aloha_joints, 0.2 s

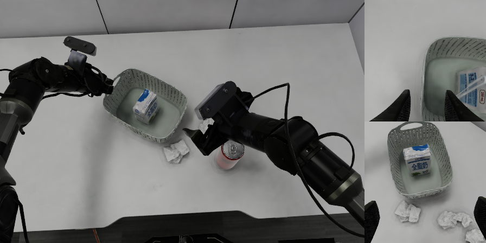R joints 37 83 -66 11 35 -18, 312 -46 262, 47 53 -71, 74 -67 0, 91. L joints -4 108 -82 -27 46 38, 453 194 150, 35 -35 -87, -47 -87 16, 32. Camera 99 6 858, 32 -1 -95, -4 -100 0
[-0.072, 1.881, -1.436, -0.479, 0.803, 0.658, 0.32, 0.637, 1.457, -1.158, 0.192, 0.608, -0.321, 0.91]

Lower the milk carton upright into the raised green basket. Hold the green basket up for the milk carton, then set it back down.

[-0.061, 1.840, -1.492, -0.438, 0.905, 0.609, 0.33, 0.637, 1.457, -1.158, 0.192, 0.608, -0.321, 0.92]
